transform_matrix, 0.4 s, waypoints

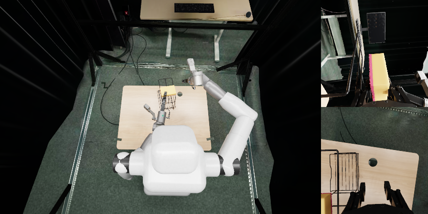R 574 -123 328, 44 11 -89, 19 -98 -2, 37. L 475 32 310, 99 -17 0, 0 0 100, 29. Camera 1 48 1345, 34 2 -94, 1 -100 -1
right matrix: 0.877 0.188 0.442 0.574 0.157 -0.982 0.106 -0.123 0.454 -0.024 -0.891 0.328; gripper: 0.037
left matrix: 0.166 -0.002 0.986 0.475 0.986 0.001 -0.166 0.032 -0.001 1.000 0.002 0.310; gripper: 0.029

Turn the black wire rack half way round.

right matrix: 0.874 0.184 0.449 0.575 0.147 -0.982 0.117 -0.136 0.463 -0.036 -0.886 0.329; gripper: 0.038
left matrix: 0.166 -0.001 0.986 0.475 0.986 0.001 -0.166 0.032 -0.001 1.000 0.001 0.310; gripper: 0.018
